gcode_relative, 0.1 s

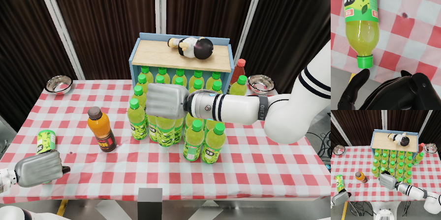R 351 3 272, 25 -1 -97, 3 100 -1, 28, tips -33 98 110, -52 121 132, -44 85 76, -55 85 60, -71 83 44. L 229 363 84, 12 18 -98, 35 -93 -12, 45, tips 30 93 118, 50 129 136, 51 84 90, 60 82 69, 72 87 49. Camera -20 -15 704, 64 3 -76, 5 -100 0

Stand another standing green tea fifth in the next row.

T1 G91 G1 X1.2 Y-6.5 Z-13.5 A-0.2 B-0.5 C-0.2 S0.0
T2 G91 G1 X-0.1 Y3.9 Z-2.8 A-0.1 B-0.1 C0.4 S51.7
